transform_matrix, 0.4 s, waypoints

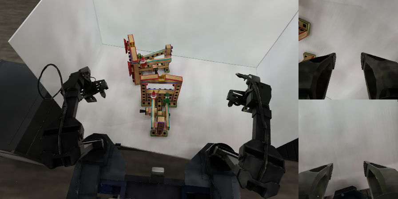R 220 -359 253, 18 -6 -98, -33 -94 -1, 55. L 237 306 222, 14 -15 -98, -40 90 -20, 41. Camera -197 31 996, 50 3 -87, 7 -100 1
right matrix: 0.927 -0.329 0.182 0.220 -0.324 -0.944 -0.056 -0.359 0.190 -0.007 -0.982 0.253; gripper: 0.055
left matrix: -0.907 -0.396 0.145 0.237 -0.416 0.896 -0.152 0.306 -0.070 -0.198 -0.978 0.222; gripper: 0.041

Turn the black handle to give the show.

right matrix: 0.927 -0.329 0.181 0.220 -0.324 -0.944 -0.056 -0.359 0.189 -0.007 -0.982 0.253; gripper: 0.056
left matrix: -0.922 -0.348 0.172 0.238 -0.365 0.928 -0.080 0.326 -0.131 -0.136 -0.982 0.234
